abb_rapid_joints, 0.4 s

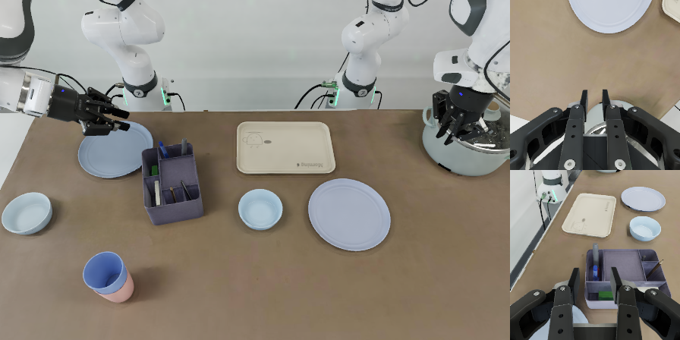R joints 1 -9 -18 -127 45 88 -126, 428 -324 243, -16 80 -58, 98 19 -1, 39. L joints 30 -7 -32 -105 0 99 66, 529 424 290, -1 7 -100, -90 -44 -2, 21. Camera 1041 -33 886, -58 3 -81, 3 100 2
T_ROB_R: MoveAbsJ [1.5,-9.0,-17.5,-126.6,45.2,87.9,-126.1], vmax, fine, tool0;
T_ROB_R: g_MoveTo 39.5;
T_ROB_L: MoveAbsJ [30.4,-6.9,-32.4,-105.1,-0.1,99.2,65.7], vmax, fine, tool0;
T_ROB_L: g_MoveTo 21.3;

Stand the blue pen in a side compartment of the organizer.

T_ROB_R: MoveAbsJ [1.4,-9.5,-17.5,-127.0,45.2,88.2,-126.2], vmax, fine, tool0;
T_ROB_R: g_MoveTo 39.9;
T_ROB_L: g_MoveTo 21.2;
